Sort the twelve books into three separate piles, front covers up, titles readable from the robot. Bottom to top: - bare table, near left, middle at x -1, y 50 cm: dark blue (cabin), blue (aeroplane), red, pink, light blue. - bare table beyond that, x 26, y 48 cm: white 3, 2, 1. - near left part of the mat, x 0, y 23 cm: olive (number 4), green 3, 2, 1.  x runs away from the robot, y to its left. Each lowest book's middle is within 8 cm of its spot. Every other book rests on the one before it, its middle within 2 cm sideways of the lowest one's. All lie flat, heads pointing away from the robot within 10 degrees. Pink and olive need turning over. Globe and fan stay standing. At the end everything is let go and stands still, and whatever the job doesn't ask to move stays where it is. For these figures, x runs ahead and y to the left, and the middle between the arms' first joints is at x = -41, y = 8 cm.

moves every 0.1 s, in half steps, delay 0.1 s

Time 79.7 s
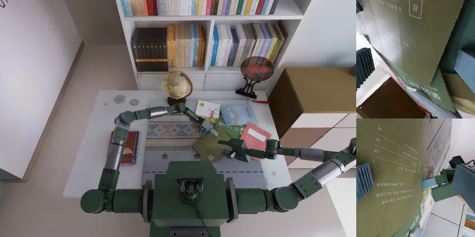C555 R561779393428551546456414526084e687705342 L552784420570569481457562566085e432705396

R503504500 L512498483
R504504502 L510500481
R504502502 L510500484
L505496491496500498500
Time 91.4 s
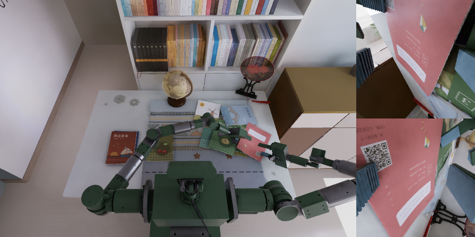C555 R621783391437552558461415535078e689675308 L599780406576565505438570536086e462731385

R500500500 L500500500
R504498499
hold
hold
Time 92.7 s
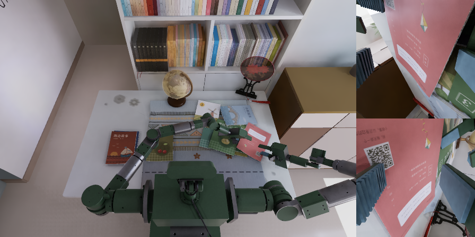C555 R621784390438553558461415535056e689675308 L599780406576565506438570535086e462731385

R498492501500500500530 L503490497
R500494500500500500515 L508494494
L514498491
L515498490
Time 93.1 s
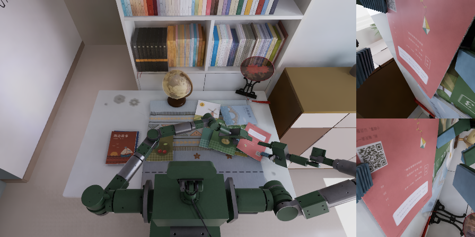C555 R621782391437552558462414535085e688675308 L600780405576565505438569536086e463730384

L515498490
L510494494498500494500
L506488501495500488500
L502490499491500486500
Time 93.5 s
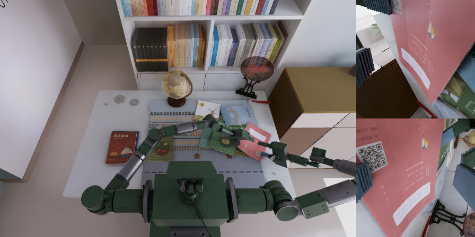C555 R621782391437552558461415535085e688675308 L603779403577563505439571535086e464728384

L498492501493500488500
L500492500493500488500e482514507
L500492500493500488500e484516506
L500492503493500488500
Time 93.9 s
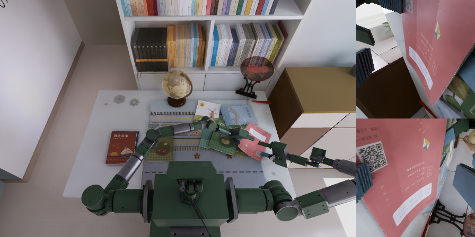C555 R621782391437552558461415535085e688675308 L603778403583556501447578532086e460733385

R500498500 L501492502493500488500
L500492500493498488500
L500492500493498488500
L502490499490500485500
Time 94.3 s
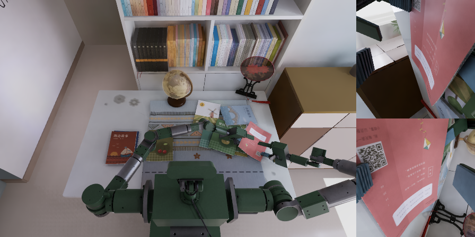C555 R621782391437552558461415535085e688674308 L603776403587548499454584527086e457739385

L506488498487500482500
L510492494490500485500
L515494490494500490500
L519496489e515496493
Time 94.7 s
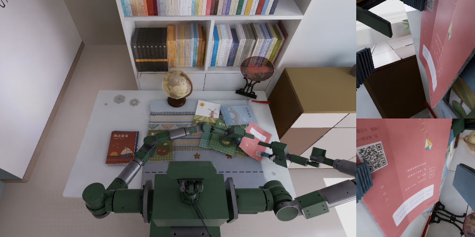C555 R621782391438552558461415535085e688674308 L604774403593538496464591522086e457748383

L523498486e520484496
R500492500500500500469 L512498493498500501460
R500484500500500500469 L502498499500500500460
R500484497500500500484 L500500503500500500460
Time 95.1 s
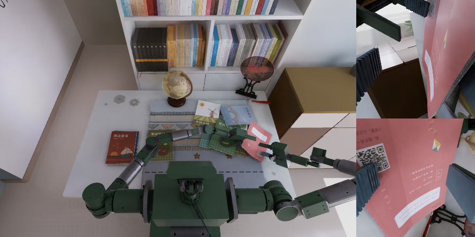C555 R622782390438553558460415535064e688673308 L607775400593537495464591521061e459747382

R500482497 L500500503500500500460
R514478488 L498498501500500500462
R525476480 L498500501500498500479
R529474476 L498500501
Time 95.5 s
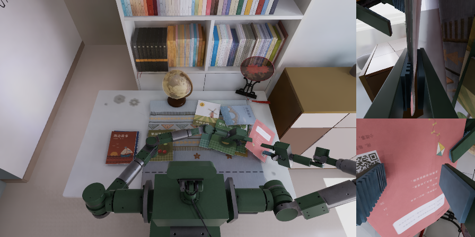C555 R624778388438553558460415535056e685668306 L607775400593538495464591521005e459747382

R528474474 L498502501
R525476477 L498502504
R525478480
R514488488
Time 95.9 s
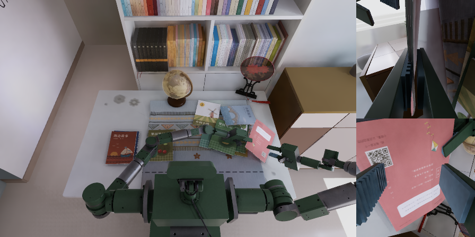C555 R629773383438553558460415535056e682662301 L607775400593537495464591521005e459747382

R503496497
hold
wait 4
L483476498
L469452500
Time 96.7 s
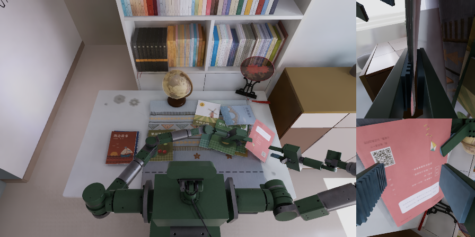C555 R631772382438553558460415535056e680660300 L606773400593538495464591520005e455744385

L440430506501500504497
L415418508501500507497
L392438520506496516497
L377462524506494523496e402342535
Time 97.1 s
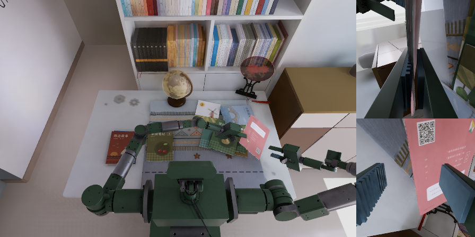C555 R631772382438553558460415535056e680660300 L592760400591542495460590519005e443729393

L371472530506496526497e406350518
L371472530506496526497
L371474527506496526497
L370474528505496527497
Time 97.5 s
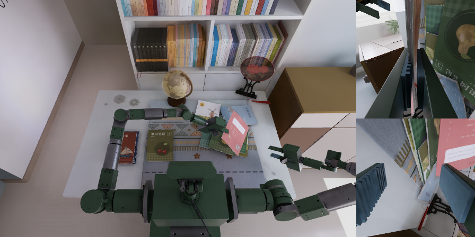C555 R631772382438553558460415535056e680660300 L564755405581559500443579522005e423700396

L370474528506496529497
L371474530509496529497
L370474528509496529497
L368474529510494531496
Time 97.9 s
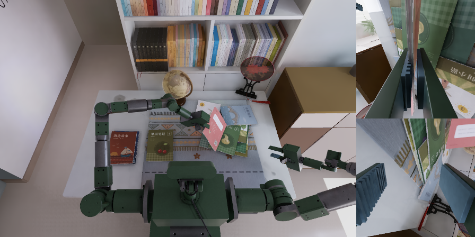C555 R631772382438553558460415535056e680660300 L536750411566575505426563523005e407681391

L367474531513492531497e451402444
L368474529514492533497e459402438
L367474531515488534497
L365476529517486533497
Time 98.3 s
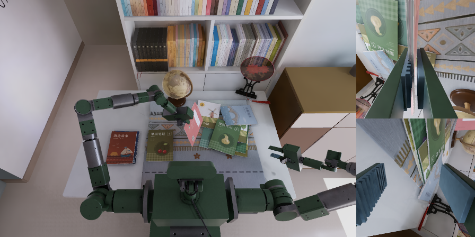C555 R631772382438553558460415535056e680660300 L503745417541589517410537522005e396661379

L364480525517486536497
L365482522518486540497
L363492505518486547497e521418422
L363500489518486553497e549416418
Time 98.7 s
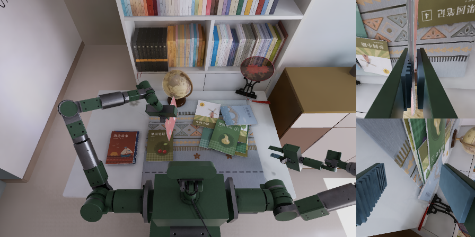C555 R631772382438553558460415535056e680660300 L477743421515594530402511516005e394649368

L373508470517490558497
L385516456516492562497
L399524444511492564497
L411530437507494562497
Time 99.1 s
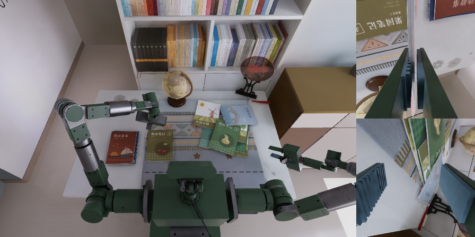C555 R631772382438553558460415535056e680660300 L451746413472587541406466507005e411635353

L415532433506496563497
L415532430503494563497e662518472
L418532430503496563497e659542487
L420532432503496563497
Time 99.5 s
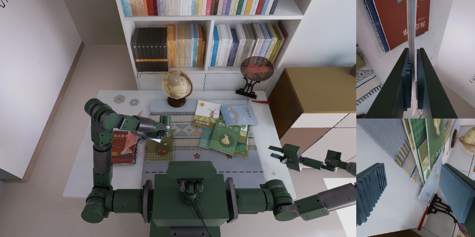C555 R631772382438553558460415535056e680660300 L432753399434563542431428501005e441637348

L437548446500498550497
L454562460498500535497e590600552
L482566478498500517497e545586564
L505568493
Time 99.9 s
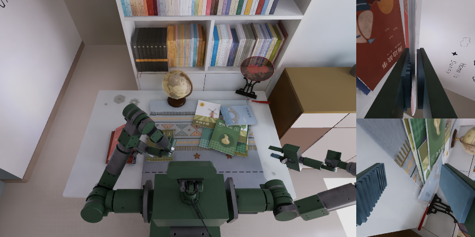C555 R631772382438553558460415535056e680660300 L420766388417539540458409500005e466655355

L513556500
L518544500e494554555
L509522498498500501540e477534550
L497508497498500501540
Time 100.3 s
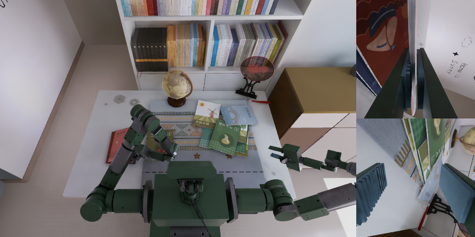C555 R631772382438553558460415535056e680660300 L422775388417538540459409500012e467665364

L493500498500500500540
L494500499500500500540e463512536
L493500501501500502531e452520548
L493502498500500500513
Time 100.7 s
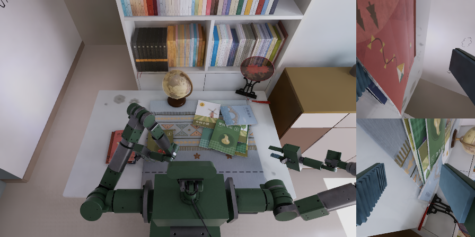C555 R631772382438553558460415535056e680660300 L421775388416537541459409499079e462667370

hold
Le486504512
Le488506510
hold
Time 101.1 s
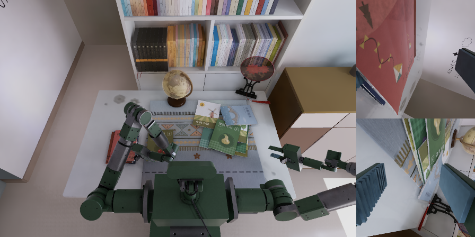C555 R631772382438553558460415535056e680660300 L421775388417537541459409499086e459669373

hold
hold
hold
hold
hold
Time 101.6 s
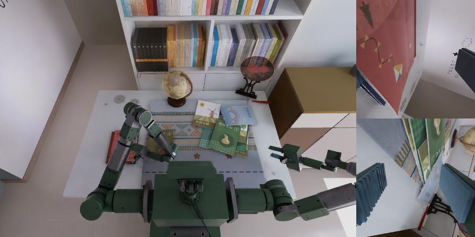C555 R631772382438553558460415535056e680660300 L420775388417537541459409499086e458669374

hold
R496478508502506499531 L523502499500500487500
R494456515503514497531 L544504500501500473500
R488450551504528492515 L558494501500498466500e431466514
